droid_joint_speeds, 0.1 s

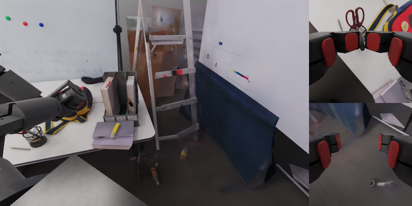R joints 108 -98 87 44 -35 -16 -148, 713 -413 -215, 76 -1 -65, -1 -100 0, 106. L joints -150 -61 39 -117 47 127 5, 256 898 216, 20 49 -85, 96 6 26, 2. Torso joints 504. Base. Head 31 35. Camera 123 27 731, 70 42 -57, 51 -86 0

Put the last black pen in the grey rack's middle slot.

[0.00, 0.00, 0.00, 0.00, 0.00, 0.00, 0.00, 0.00, -0.11, -0.51, 0.55, 0.30, 0.15, -0.16, -0.51, 1.00, 0.000, 0.000, 0.000, 0.00, 0.00, 0.00]
